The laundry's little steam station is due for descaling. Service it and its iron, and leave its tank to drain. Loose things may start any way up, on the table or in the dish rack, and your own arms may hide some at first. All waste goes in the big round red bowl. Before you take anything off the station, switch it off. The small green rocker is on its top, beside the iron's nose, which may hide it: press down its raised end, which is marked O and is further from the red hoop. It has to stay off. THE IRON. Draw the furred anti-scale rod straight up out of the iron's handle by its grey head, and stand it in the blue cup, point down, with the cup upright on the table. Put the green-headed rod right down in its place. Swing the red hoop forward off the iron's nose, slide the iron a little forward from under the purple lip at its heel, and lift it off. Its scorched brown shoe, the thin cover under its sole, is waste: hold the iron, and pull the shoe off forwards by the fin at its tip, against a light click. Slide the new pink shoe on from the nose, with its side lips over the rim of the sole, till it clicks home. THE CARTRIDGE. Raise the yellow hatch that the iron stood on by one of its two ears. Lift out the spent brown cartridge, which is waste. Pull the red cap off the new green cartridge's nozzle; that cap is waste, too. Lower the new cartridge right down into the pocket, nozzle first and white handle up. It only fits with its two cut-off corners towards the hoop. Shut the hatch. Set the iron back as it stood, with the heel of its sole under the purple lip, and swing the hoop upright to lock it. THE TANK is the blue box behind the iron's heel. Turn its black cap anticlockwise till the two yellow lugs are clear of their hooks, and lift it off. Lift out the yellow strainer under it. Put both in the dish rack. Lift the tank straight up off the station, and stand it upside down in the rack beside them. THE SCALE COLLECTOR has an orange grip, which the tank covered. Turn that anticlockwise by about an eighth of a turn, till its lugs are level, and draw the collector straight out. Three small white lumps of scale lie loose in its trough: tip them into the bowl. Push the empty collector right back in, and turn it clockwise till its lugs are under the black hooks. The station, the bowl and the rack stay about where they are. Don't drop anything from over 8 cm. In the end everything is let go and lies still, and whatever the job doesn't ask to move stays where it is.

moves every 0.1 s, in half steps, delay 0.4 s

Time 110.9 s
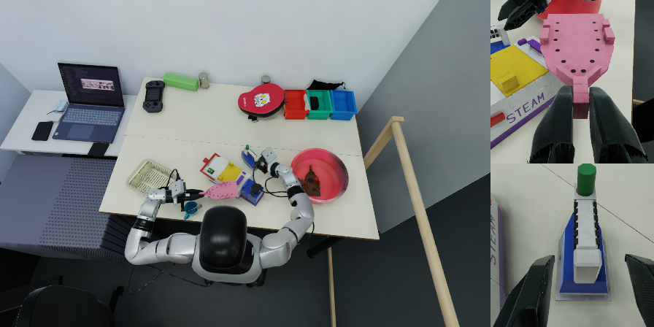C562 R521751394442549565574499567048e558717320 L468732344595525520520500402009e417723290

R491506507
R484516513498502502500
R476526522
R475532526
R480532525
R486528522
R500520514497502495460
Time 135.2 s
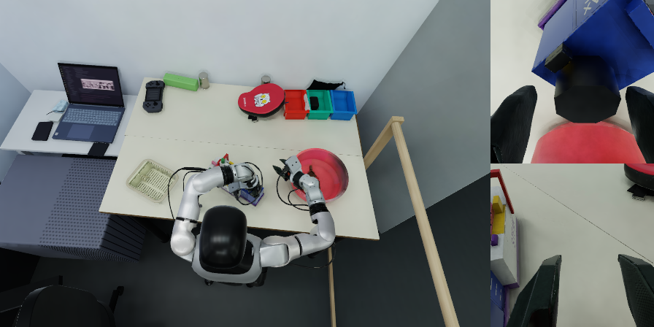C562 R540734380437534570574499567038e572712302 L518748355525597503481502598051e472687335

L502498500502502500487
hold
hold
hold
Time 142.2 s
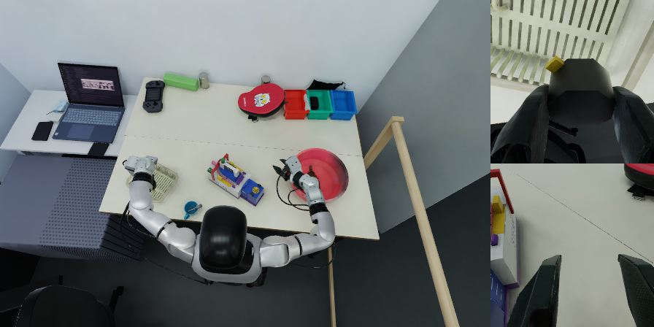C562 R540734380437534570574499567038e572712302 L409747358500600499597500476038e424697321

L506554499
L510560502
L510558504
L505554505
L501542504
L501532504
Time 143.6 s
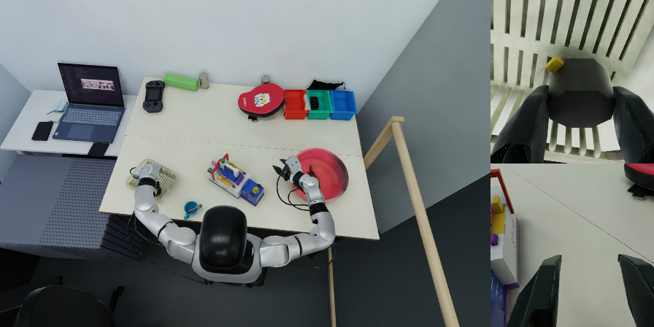C562 R540734380437534570574499567038e572712302 L410764358500600500597500476038e425706322

hold
hold
L500500500500500500514
L500500500500500500514
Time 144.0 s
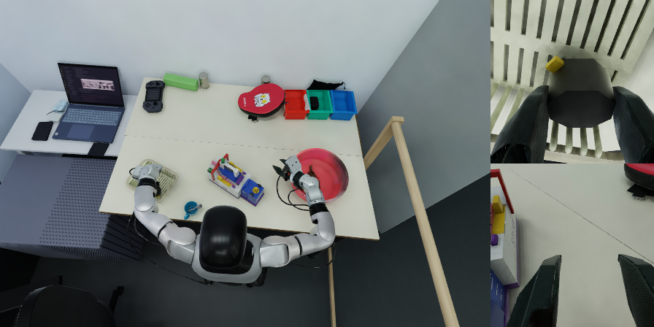C562 R540734380437534570574499567038e572712302 L409764358500600500597500477038e425706322

L500500500500500500511
hold
L500480500
L500460500
L510450500500508500500
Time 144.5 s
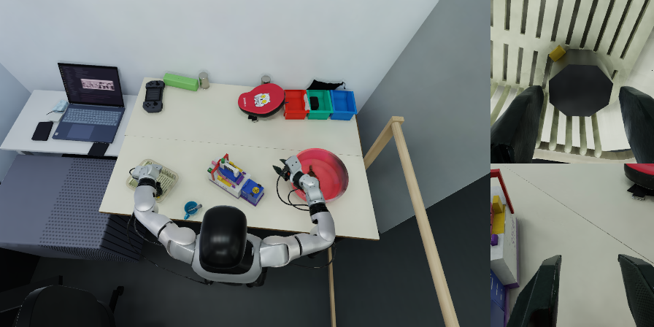C562 R540734380437534570574499567038e572712302 L410764358500600500597500477049e425706322

L519454497500518500500
L561460496505542495500
L600462496508562489500
L639462495515574480500
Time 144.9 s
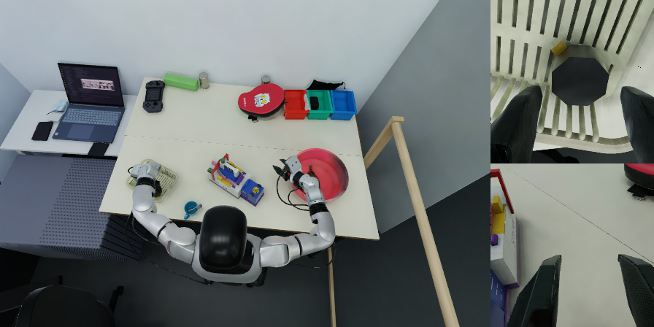C562 R540734380437534570574499567038e572712302 L410760358501600501597500477051e424703321

L663464497521578473500
L675464497530570466483
L675466497533562461483
L673468496535550457490
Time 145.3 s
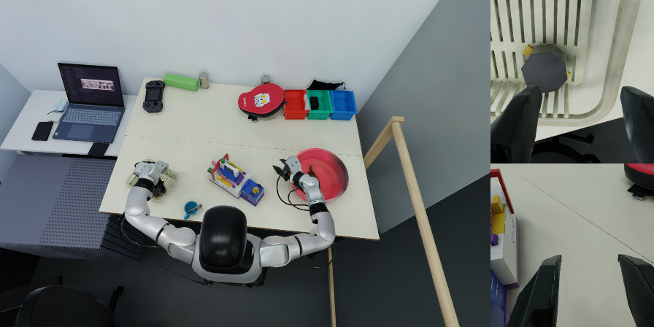C562 R540734380437534570574499567038e572712302 L423752357506600503586497449051e420699316

L676466501538544454500
L681466498539534450500
L673466498539524450500
L673468496539516448500
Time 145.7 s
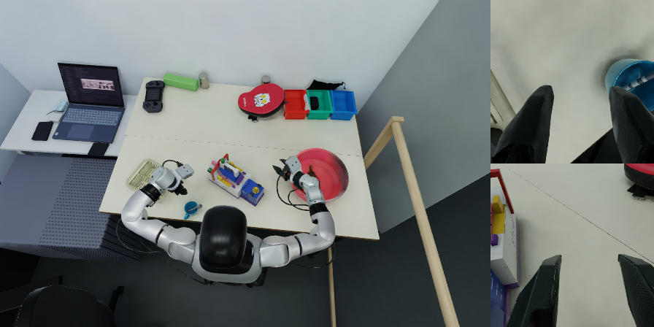C562 R540734380437534570574499567038e572712302 L447749355526596511563492423035e419700314

L667470495537508447500
L659474494533504451500e564584519
L649476496532498455500e569576513
L612486496522496465500
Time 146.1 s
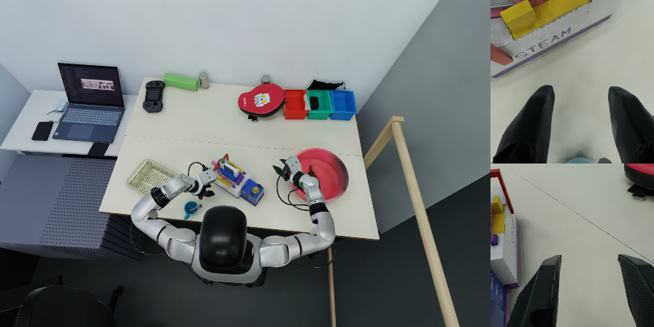C562 R540734380437534570574499567038e572712302 L478746354554581522545494411034e423712318

L584492494516498474500
L542494501510498487500
L522494500505500493500
L508496499
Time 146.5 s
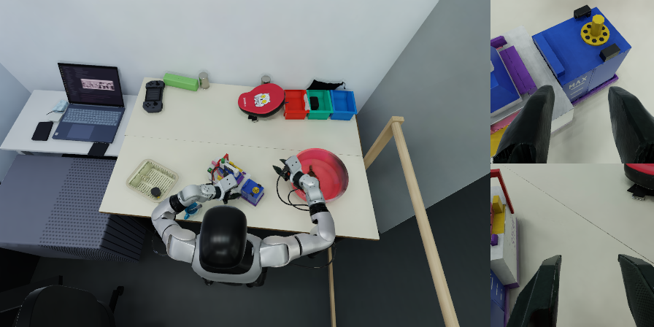C562 R540734380437534570574499567038e572712302 L507743352576556534543498410034e434727321

L507492497
L507494497
L507492497
L507494497
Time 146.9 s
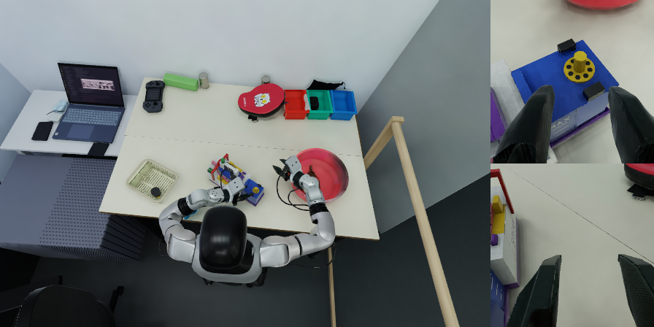C562 R540734380437534570574499567038e572712302 L511743353577551538544500410034e438730321

L505496497
L502496498
hold
hold
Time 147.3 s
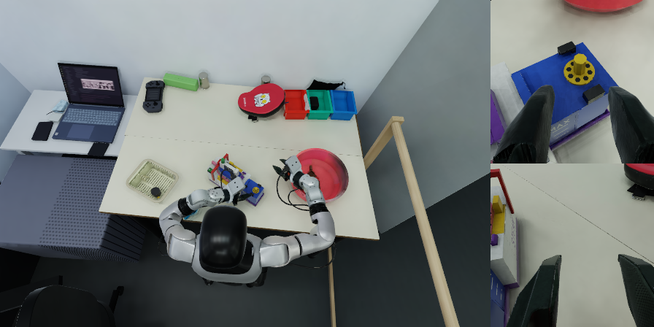C562 R540734380437534570574499567038e572712302 L512743353578550538544500410034e438731321

hold
L511504506
L522510512
L534520518
L537524522
L533524522
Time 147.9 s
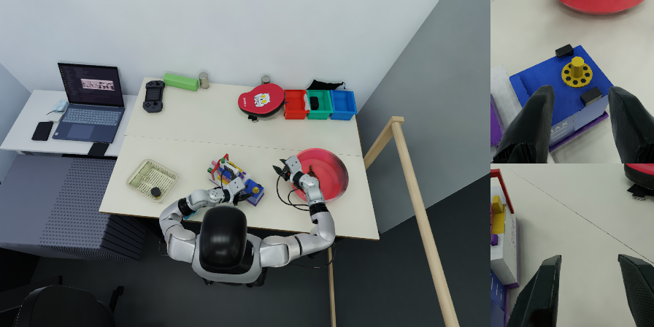C562 R540734380437534570574499567038e572712302 L512742353578549538544500410034e440731321

L527524519
L516516511502500502466
L509506506502502500466
L504500503502502500480
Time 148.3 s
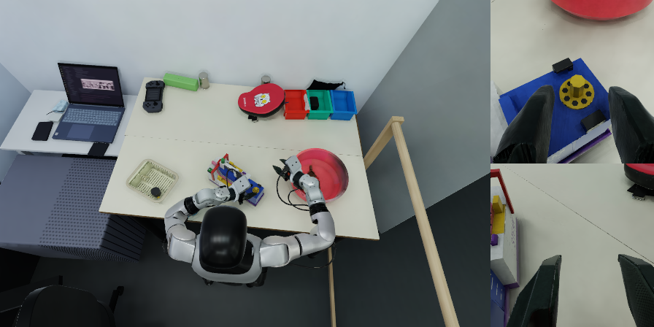C562 R540734380437534570574499567038e572712302 L518745355578549538544499410034e443732323

L502500500502502500491
L502500500500500500491
L502500500500500502491
hold
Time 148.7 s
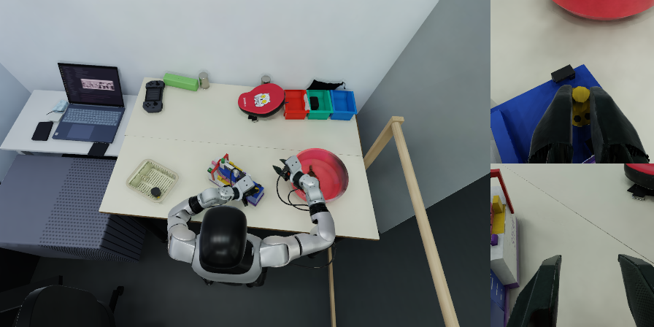C562 R540734380437534570574499567038e572712302 L521747357578549538544500410010e446732323

hold
hold
hold
L500486500
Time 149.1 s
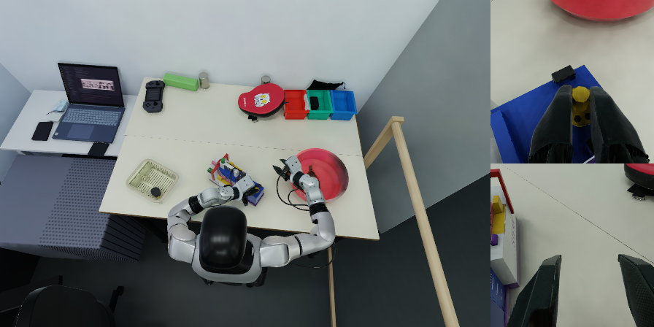C562 R540734380437534570574499567038e572712302 L521747357578549538543501410010e446732324

L498472500
R494500485498498500540 L498438500
R489502470498496500540 L500412498
R472502437496490497529 L486424498500504502491
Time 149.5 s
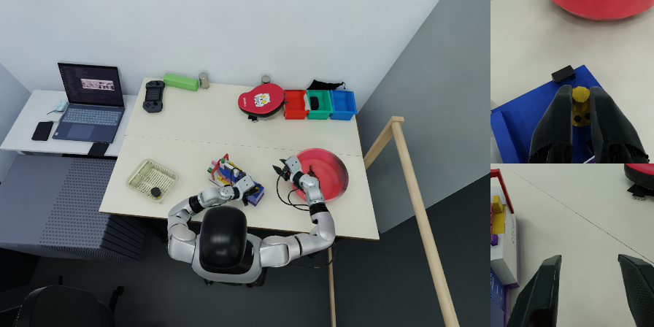C562 R540734380437534570574499567038e572712302 L521747357578550538543500410010e446731324

R459502416496488497511 L472448497499506508491
R438510398495480493500 L427480502500512522491
R422522396493474493500 L394498503501518533491
R418542418493472493500 L359512507501524543491
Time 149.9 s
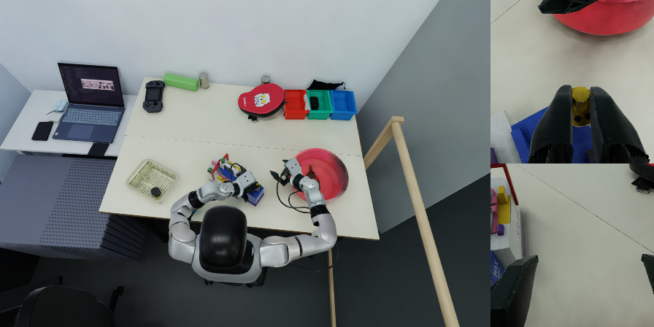C562 R539736376437537569573499568074e573711299 L521737357578550538543501410010e447728328

R422560443491472490500 L360512501501530545491
R443562474491480490500 L349514505502530549491
R465558490491486490500 L358516499500534549491
R485538495493494493500 L349518505502532551491
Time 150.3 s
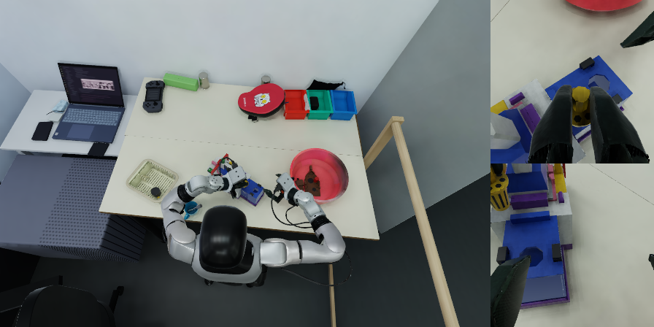C562 R530740359432544559565499576081e576706291 L506734358572562532536507407010e439718329

R497524495495498495500 L342518510502530551491
R501512494 L340518510502532551491
R499506496 L336516513501530553491
R498504498 L334514513501530553491
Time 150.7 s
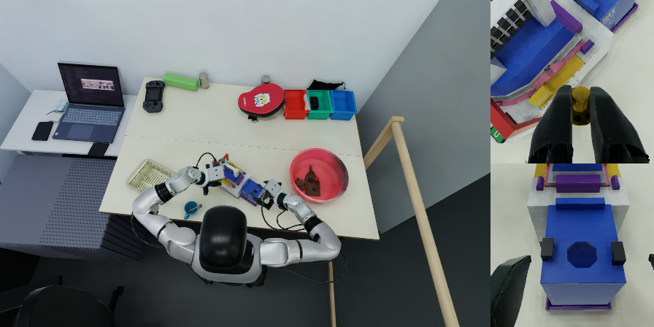C562 R521748355428548550556499583081e574711293 L480736358556580520515514402010e424703321

R498504498 L330514512501528553491
R498504498 L326512510503528553491
L324514507501528555491
L325512505501528555491
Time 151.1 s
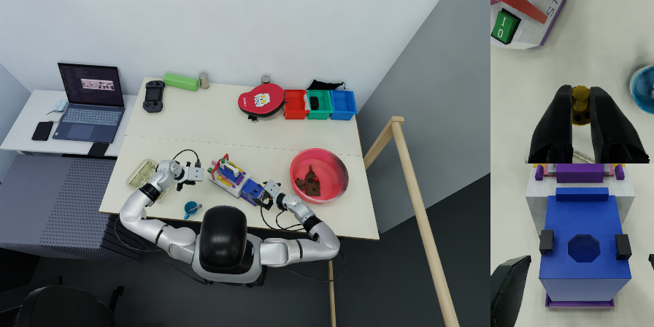C562 R521750355428550549556499583081e574712293 L450739360530595512489516402010e419696313

L325514505499526555491
L347514503500522547491
L368516498499516540491
L412534492498508526491
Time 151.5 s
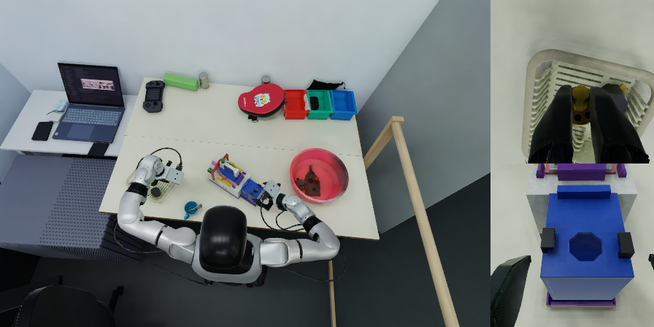C562 R521751355428550549556499583081e574712293 L426741362506599511469512406010e418696311

L445554489497502516491
L469568491497498506491
L481572493
L483568493
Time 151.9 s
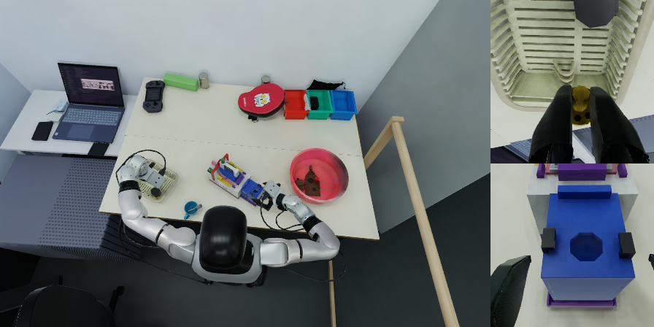C562 R521751355428550549556499583081e574712293 L403745365482597514453504412010e420698315

L479562490499494504491
L483548493501494504491
L481534491499494506491
L481516491499494506491
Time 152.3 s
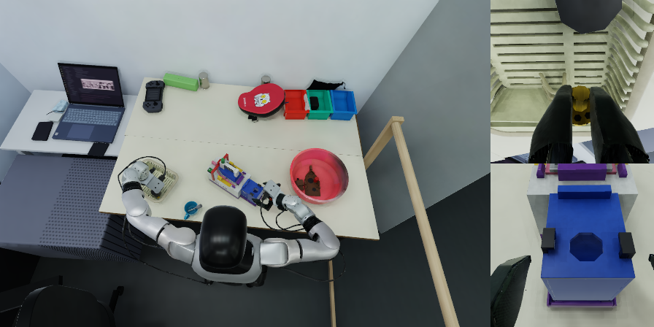C562 R521751355428550549556499583081e574712293 L400757365480597513450502413010e421702317

L485506493
L481500491
L484500489
L485498491
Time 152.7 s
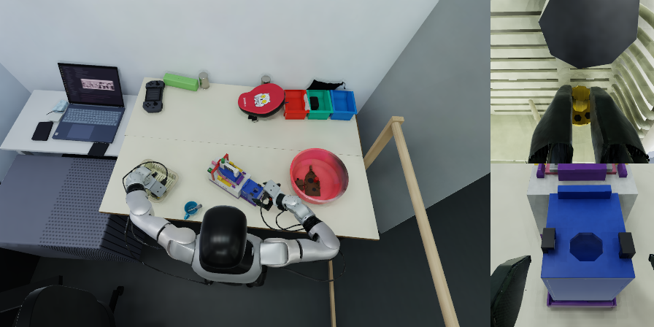C562 R521751355428550549556499583081e574712293 L400765365479597514451502413010e422706318

L487498492
L487498492
L493500495
L495500495
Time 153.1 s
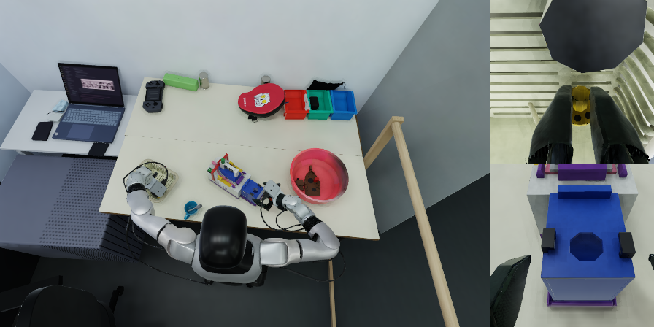C562 R521751355428550549556499583081e574712293 L400766365478597514452502413010e422706319

L496500497
hold
hold
hold
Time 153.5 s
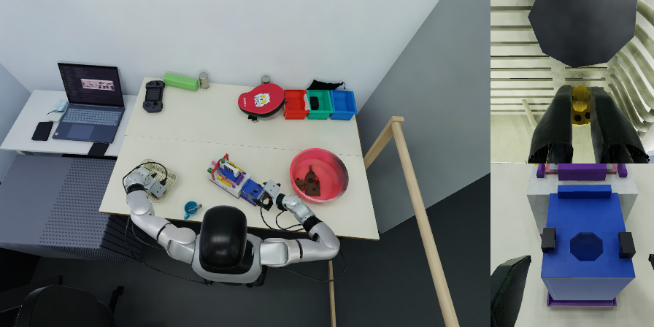C562 R521751355428550549556499583081e574712293 L398765364477597513452501412010e422706319

R491506505 L500500500500500498514
R485514508 L500500500500500498514
R475522516500502500500 L502500500500502500511
R472526520 L504498503
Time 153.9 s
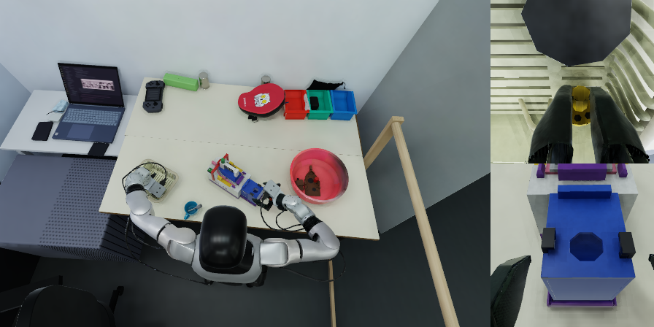C562 R521751355428550549556499583081e574713294 L398765364477596513453501412010e422706318

R474524520 L506484501
R481522517 L502470498
R490512511500500498465 L504460499
R497506506500500498465 L512458502
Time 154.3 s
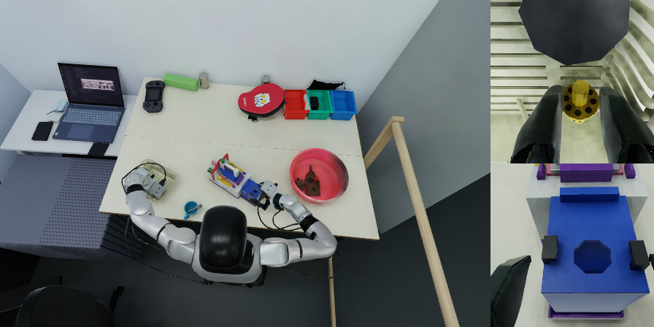C562 R516754357428549549556500583081e572716296 L398765364477597513453501412022e422706318

R500500502500500498477 L508470501
R498498502502500500487 L508484503
R498498502500500500486 L507496505
R498498502500500500486 L503496505
